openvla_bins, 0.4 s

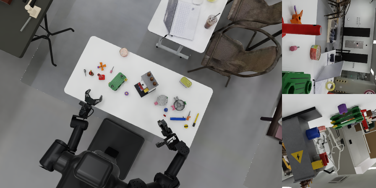R 155 213 1255, -48 -87 8, 26 -23 -94, 65. L -364 -26 1312, 46 -87 18, 89 45 -11, 107. Camera 1383, 0 -10 -100

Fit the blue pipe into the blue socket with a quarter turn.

138 129 130 151 175 100 137 128 128 128 128 128 128 255
